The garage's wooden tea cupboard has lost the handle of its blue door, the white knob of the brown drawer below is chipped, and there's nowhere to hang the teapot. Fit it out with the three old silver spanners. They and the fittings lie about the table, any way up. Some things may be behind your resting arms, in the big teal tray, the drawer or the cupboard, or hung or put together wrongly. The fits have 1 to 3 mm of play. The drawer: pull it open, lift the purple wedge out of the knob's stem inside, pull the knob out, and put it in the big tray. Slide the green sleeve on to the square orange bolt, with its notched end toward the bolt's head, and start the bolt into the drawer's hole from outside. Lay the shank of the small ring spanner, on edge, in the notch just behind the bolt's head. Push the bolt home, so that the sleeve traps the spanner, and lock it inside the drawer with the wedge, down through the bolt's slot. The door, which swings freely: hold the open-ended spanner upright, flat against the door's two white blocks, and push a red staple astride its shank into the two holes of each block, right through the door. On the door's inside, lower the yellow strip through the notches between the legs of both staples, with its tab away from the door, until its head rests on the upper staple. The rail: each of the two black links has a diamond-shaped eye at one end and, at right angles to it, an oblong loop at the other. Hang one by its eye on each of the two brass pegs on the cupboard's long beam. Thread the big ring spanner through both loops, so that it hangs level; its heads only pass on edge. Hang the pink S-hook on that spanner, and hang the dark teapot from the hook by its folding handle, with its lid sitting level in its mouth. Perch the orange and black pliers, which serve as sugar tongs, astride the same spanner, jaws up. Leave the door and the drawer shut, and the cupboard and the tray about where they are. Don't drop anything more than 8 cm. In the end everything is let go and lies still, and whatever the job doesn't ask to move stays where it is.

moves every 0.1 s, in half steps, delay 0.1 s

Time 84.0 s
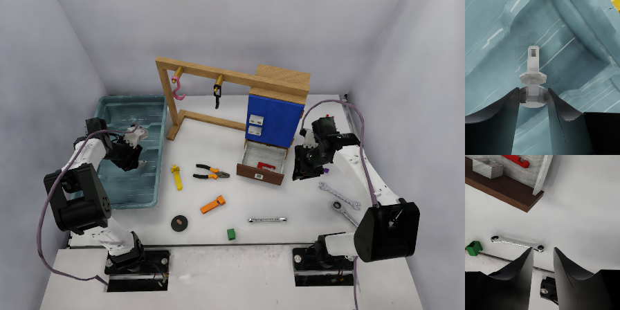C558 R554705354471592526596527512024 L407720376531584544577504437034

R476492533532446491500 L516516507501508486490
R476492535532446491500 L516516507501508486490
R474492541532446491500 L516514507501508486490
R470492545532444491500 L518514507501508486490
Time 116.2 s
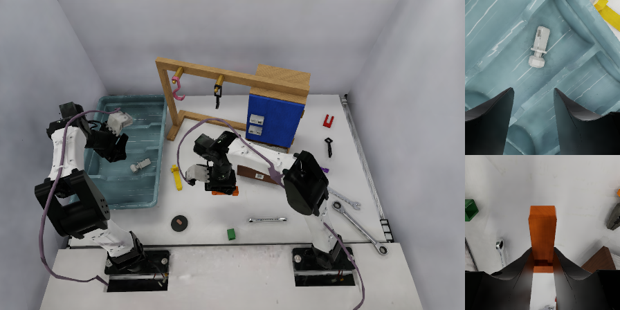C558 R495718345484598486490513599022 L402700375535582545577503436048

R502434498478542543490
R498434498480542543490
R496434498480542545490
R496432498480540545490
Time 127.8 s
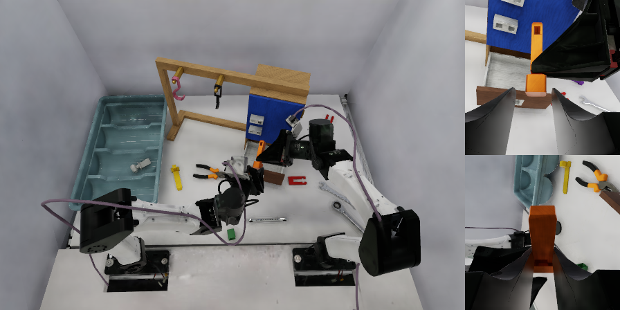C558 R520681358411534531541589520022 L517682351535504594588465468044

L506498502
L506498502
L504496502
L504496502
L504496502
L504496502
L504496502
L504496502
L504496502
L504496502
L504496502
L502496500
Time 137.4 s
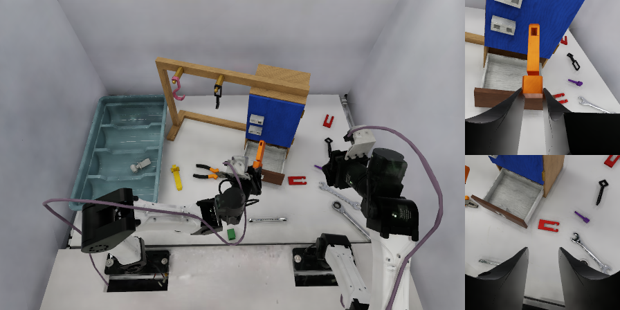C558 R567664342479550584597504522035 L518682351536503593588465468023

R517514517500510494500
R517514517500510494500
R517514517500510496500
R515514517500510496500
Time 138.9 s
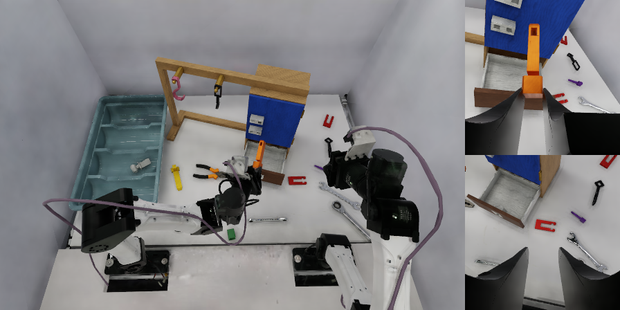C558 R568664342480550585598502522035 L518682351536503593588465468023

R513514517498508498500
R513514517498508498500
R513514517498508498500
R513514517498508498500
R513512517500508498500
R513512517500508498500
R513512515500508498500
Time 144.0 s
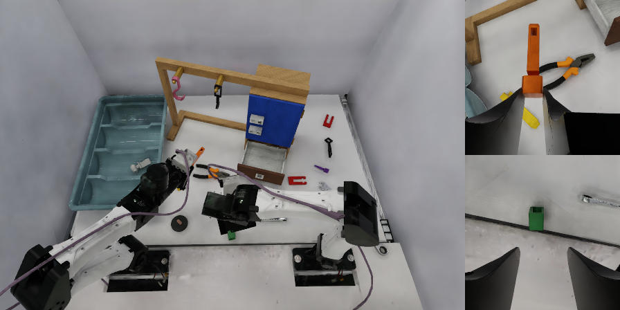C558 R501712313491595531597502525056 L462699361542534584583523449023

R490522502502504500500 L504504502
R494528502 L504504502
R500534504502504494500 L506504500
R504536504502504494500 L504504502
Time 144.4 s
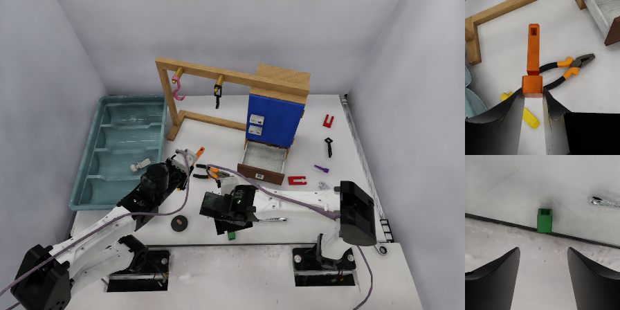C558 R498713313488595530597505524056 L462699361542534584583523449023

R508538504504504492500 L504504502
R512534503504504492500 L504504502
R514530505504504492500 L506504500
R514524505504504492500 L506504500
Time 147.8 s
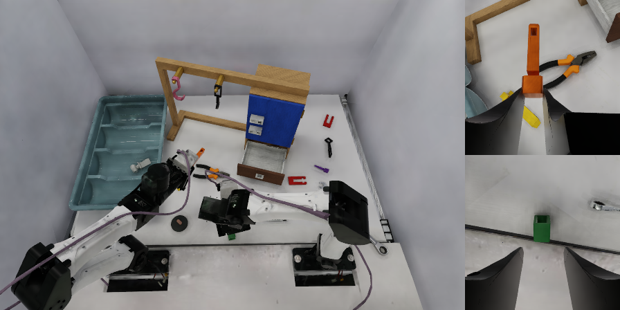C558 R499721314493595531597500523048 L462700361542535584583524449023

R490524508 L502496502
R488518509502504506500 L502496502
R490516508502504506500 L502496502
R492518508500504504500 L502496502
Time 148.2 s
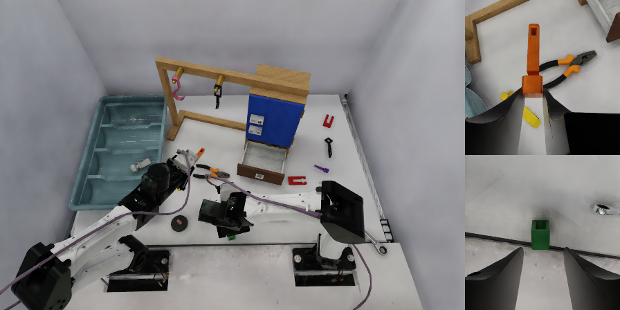C558 R499725314494595531597499522048 L462700361542535584582524449023

R492518508 L502494500
R492514508 L502496500
R492508508 L502496500
R494502506 L502494500
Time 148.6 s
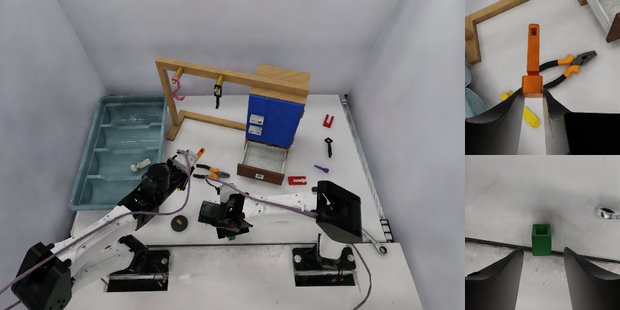C558 R499727314494595531598499522048 L462700361542535584582524449023

R494500506 L502494502
R496500506 L502494502
R496500506 L502494502
R496500506 L502494502
R496500504 L502494502
R496500504 L502494502
R496500504 L502496500
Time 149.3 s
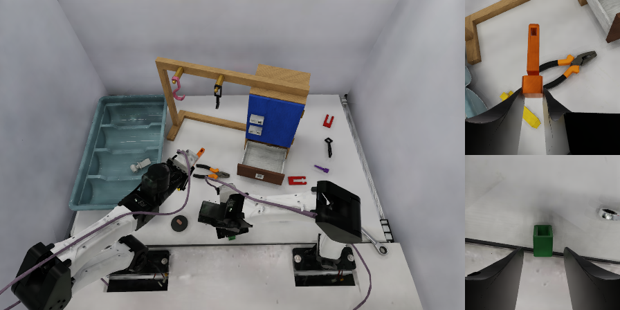C558 R498727314493595531598500522048 L462700361542535584583524449023

R498500506 L502496500
R498500506
R498500504
R498500504
R498500504
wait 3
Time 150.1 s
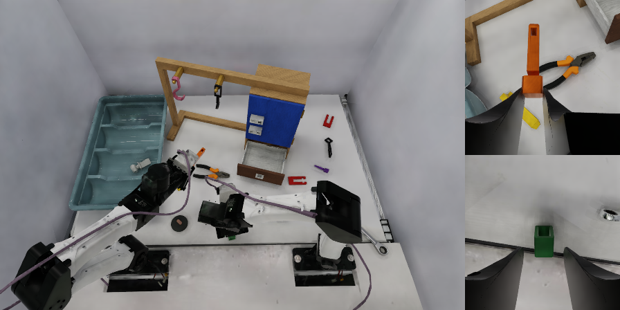C558 R498727314493595531598500522048 L463700361542534584582524449023

R498508504
R498514504
R500520502
R500518502
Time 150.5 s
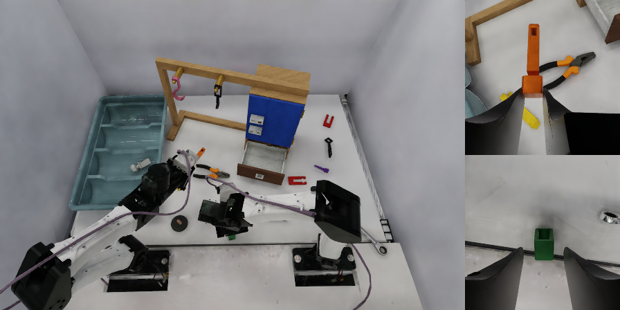C558 R498728315493595532598501521048 L463700361542534584582524449023

R498516500
R494516502
R496518502
R496514502
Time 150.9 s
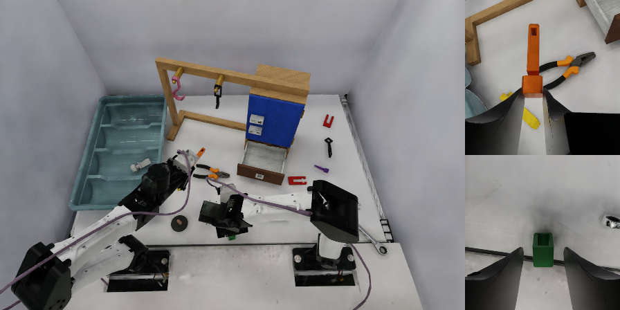C558 R498731315493595532598501521048 L463700361542534584582524449023

R498508500
hold
hold
hold
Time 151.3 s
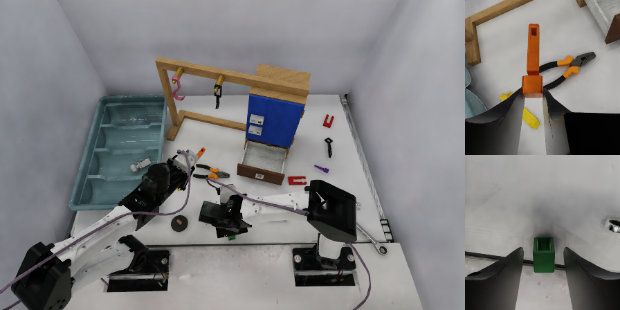C558 R498732316493595532598501520048 L463700361542534584582524449023

hold
hold
R500500498500498500460
R500500498500498500460
R500500498500498500463
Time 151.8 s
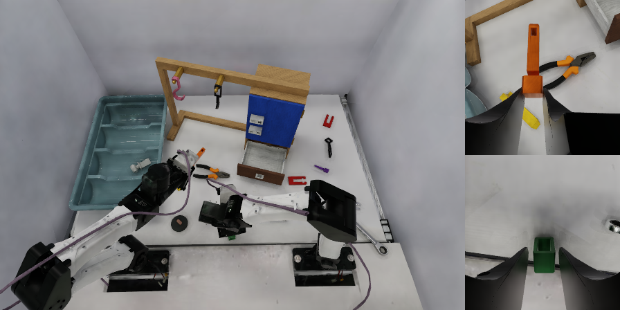C558 R498732316493595532598501520030 L463700361542534584582524449023

R500500498500498500477
R500498498500498500477
R500500498500498500477
R500482498
R500468498
R502438500
R504408504
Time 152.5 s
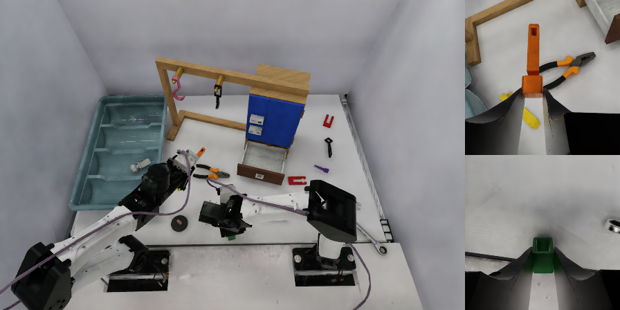C558 R498732316493595532598500520023 L463700361542534584582524449023

R496410504
R503410528502504510490
R518424549500510510490
R522440549500510508490
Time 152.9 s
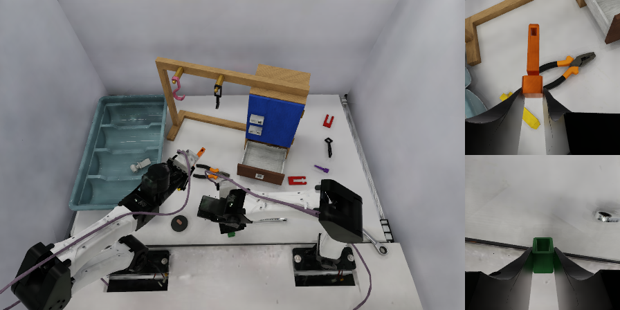C558 R498723317493594532598501520023 L463700361542534584582524449023

R517438559501512512490
R509436560501510516490
R507432572501512518490
R506428582501516520490
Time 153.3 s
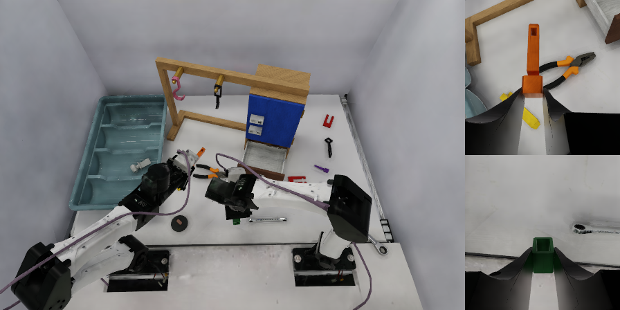C558 R503719327494594533599503511023 L463700361542534584582524449023

R502428582501516520490
R498428578499514520490
R498432578499516518490
R498436580499516518490
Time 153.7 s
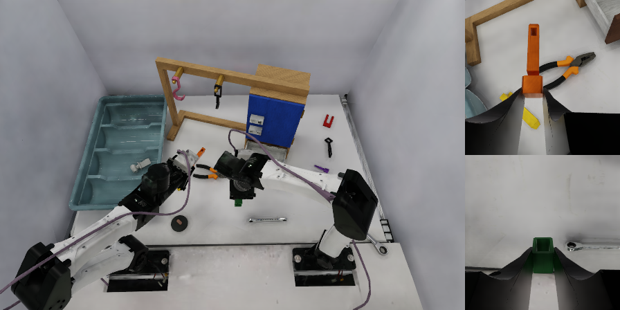C558 R505712341491594534599510499023 L463700361542534584582524449023

R498444578499518516490
R498454580497518514490 L521500481500496500490
R498456580499520514490 L542500460500490500490
R498458580499520514490 L556500445500486500490
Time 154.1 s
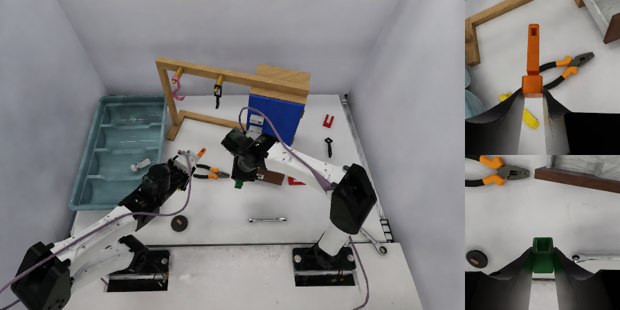C558 R506706355489593536598517488023 L465700359543534583581525448023

R497460574501522516490 L550502446498474498490
R497462570501522516490 L536502454498464498490
R497464564503522516490 L530504461496460500490
R489468531501518514490 L528504461498460500490
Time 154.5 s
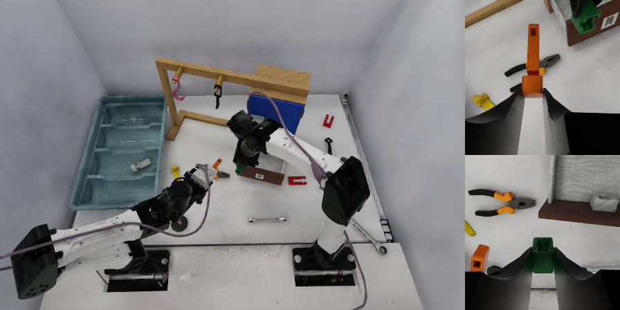C558 R507703367488592538595521477023 L479699348544533583581524447023

R482472499501512512490 L524504461498458500490
R479476479500508510490 L520504463500460502490
R481478479500506510490 L505508476500464504490
R483478481502504508490 L495510484502466504490
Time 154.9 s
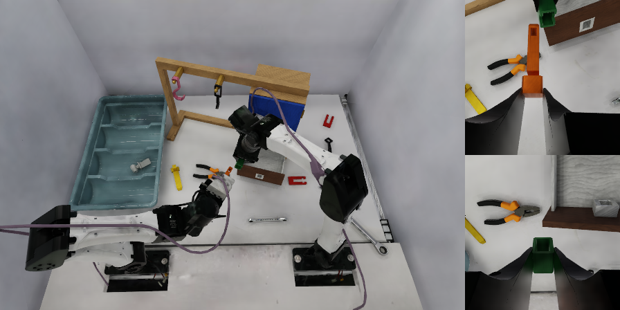C558 R507702369488592538593524472023 L489698339537534586586522454023

R489478486502504508490 L489510486502470506490
R494476490502504508490 L493510486502474506490
R496474492504504508490 L495508484502478508490
R496474492504502506490 L490508490504480508490
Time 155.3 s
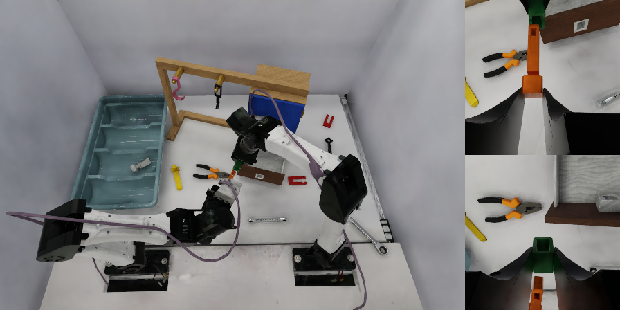C558 R506702368488592538593524471023 L493698336531535589590520461023

R494474492504502506490 L484510495504480510490
R494472494504502508490 L482510497504482510490
R494472494504502508490 L484508497505482512490
R494472494504502508490 L486508497507484512490
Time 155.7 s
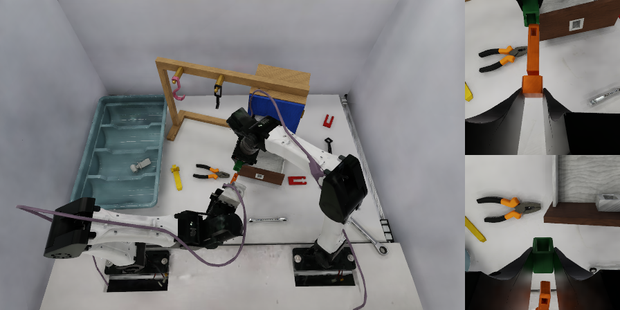C558 R506703368488592537593524470023 L495699333528535589591519464023

R494472494504502508490 L484506499507486512490
R494472494504502508490 L478508503507486512490
R494474494504502506490 L472506507507488512490
R494480494 L472504509509488512490
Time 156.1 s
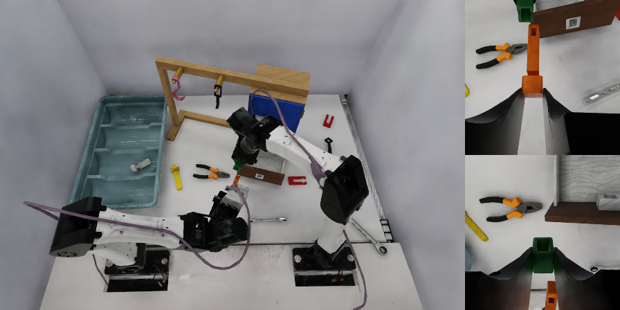C558 R506701367487591538592525470023 L497699331526536590592519466023

R496490496 L474504509509490514490
L474504509509490514490
L474504509507490514490
L474506509507490514490
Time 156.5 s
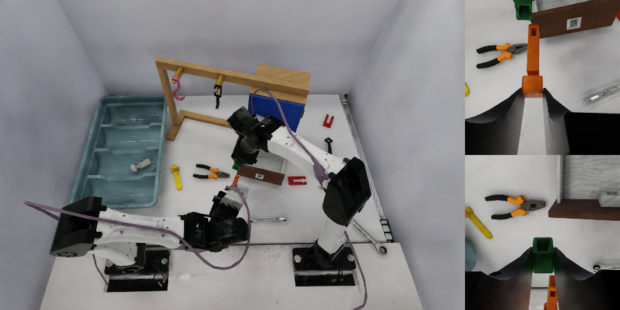C558 R505699367486591539591527470023 L497699331525536590592519466023

L476504509507490512490
L476506509509490512490
L476506509509490514490
R496498502 L476506509509490514490
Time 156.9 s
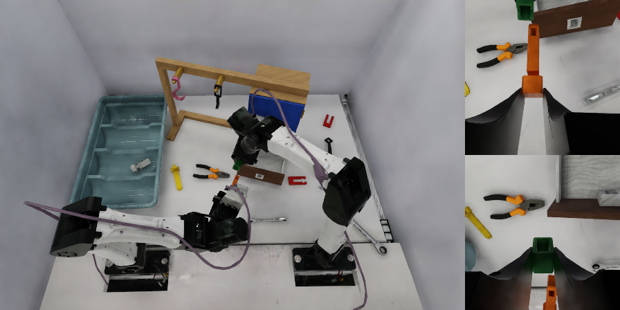C558 R506699367486591539592526470023 L496699331525536590592518467023

R496498502 L476506509509490514490
R496496504 L476504509509492512490
R496496504 L476502509509492512490
R496496504 L476502509507492512490
R496496504 L476502509507492512490
R496496504 L476502509507492512490
R496496504 L476502509509492512490
R496496504 L476502509509492512490
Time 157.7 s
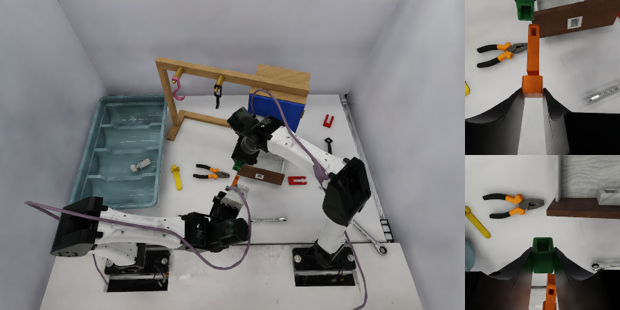C558 R505699366487591539592526470023 L496699331525536590592519467023

R498498504 L476502509507492512490
L478504507507492512490
L478504507507492512490
L480504507506494510490
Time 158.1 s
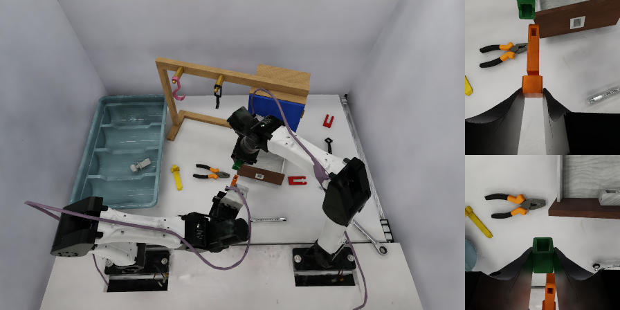C558 R505699366486591539592527470023 L496699332524535591592520468023

L482502507506494508490
L484502507504494508490
L484502507504494508490
R500504494498500498490 L490502504504496506490
R501506488496500496490 L496500502502498502490
R503508484496502496490 L500500500500500500490
R503508480494502494490
R505510478494504494490
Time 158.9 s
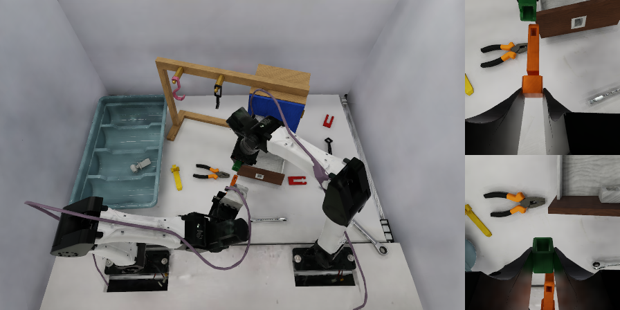C558 R505699365486591538592526470023 L496699332523535591593521468023

R509510478494504492490
R509510482494504492490
R511508487496502494490
R510506492498502494490
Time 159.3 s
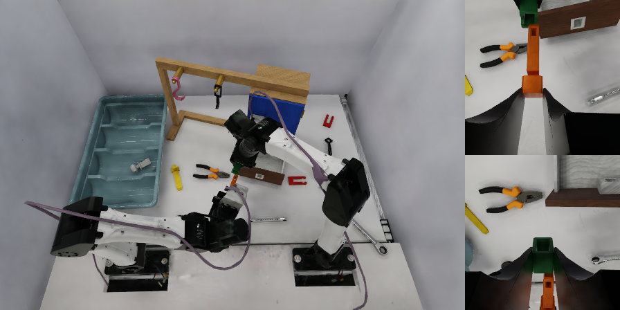C558 R505700363488592536592524469023 L496699332524535591593520468023

R508506496
R508506496
R508506496
R508506496
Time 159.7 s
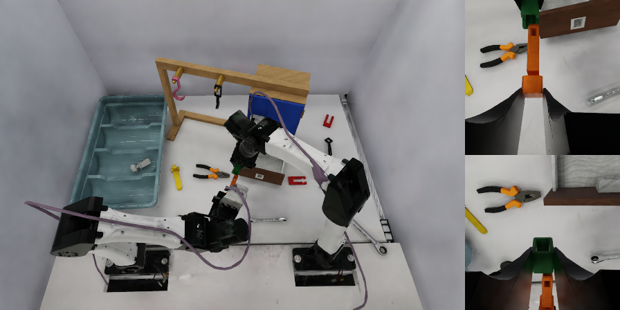C558 R505700363489593536592524468023 L496699332524535591593520468023

R508506496
R508506496
R508506496
R508506496
R506504496
R504504496
R504504498
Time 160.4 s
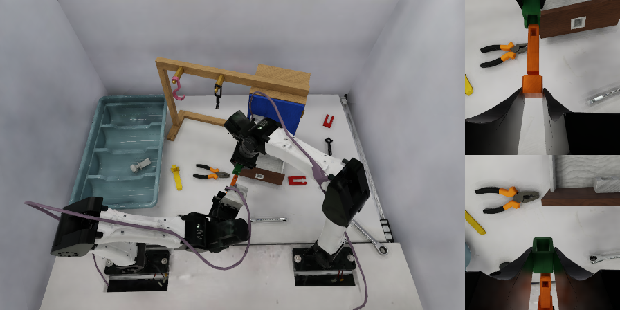C558 R505700362490593536592523468023 L496699332523535591593520468023

R502504498
R502504498
R502504498
R502504498
R502504498
R502504498
R502504498
R502504498
R502504498
R502504498
R502504498
R502504498
R502504492
R499502488
R497500486
R498496490
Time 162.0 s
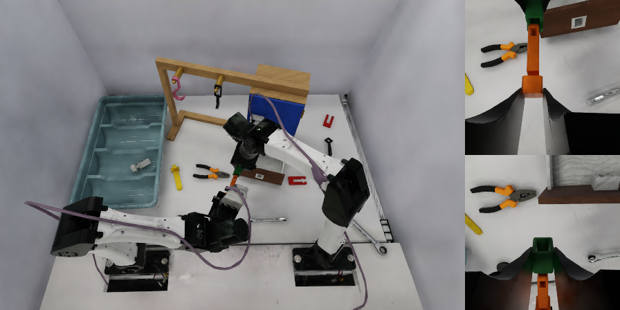C558 R505701361491593535592521468023 L495699332523535591592521468023

R500494496
R502492498
R502490500
R502490500
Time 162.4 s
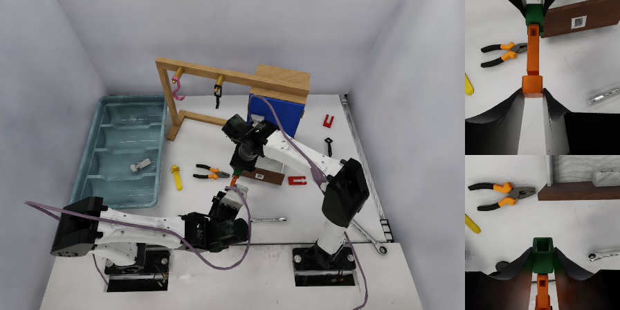C558 R505701360491593535592521468023 L495699332523535591592521468023

R502490500
R502490500
R502492500
R502492500
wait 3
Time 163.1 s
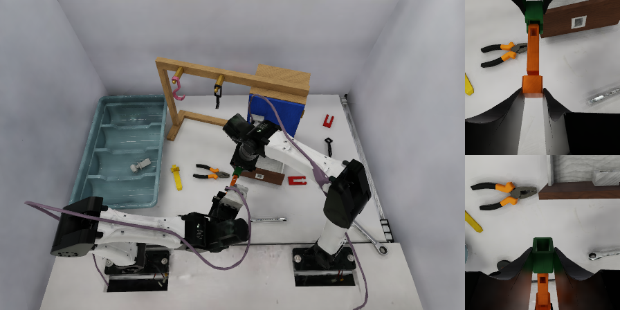C558 R505700360491593536592522468023 L495699332523535591592521468023

hold
R500500498
R498500496
R496500492
R495500488
R495498486
R495498486
R493498484
